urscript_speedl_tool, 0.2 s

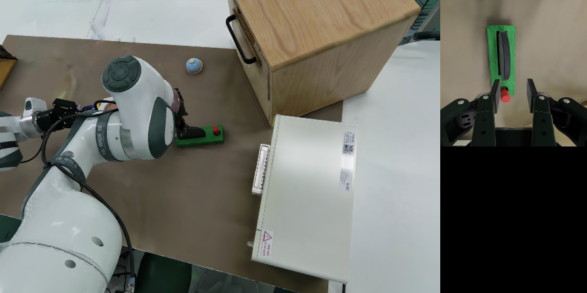R -227 647 324, -1 98 22, -4 -22 98, 36. L -568 664 396, 98 1 18, -7 -90 43, 15. Camera 810, -17 93 34, 98 18 0

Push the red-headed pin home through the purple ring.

speedl(in_tool([-0.113, -0.022, 0.069, 0.29, -0.02, 0.04]), a=5) # right
rq_move(150) # right
speedl(in_tool([0.000, 0.000, 0.000, -0.02, -0.01, 0.38]), a=5) # left
rq_move(255) # left
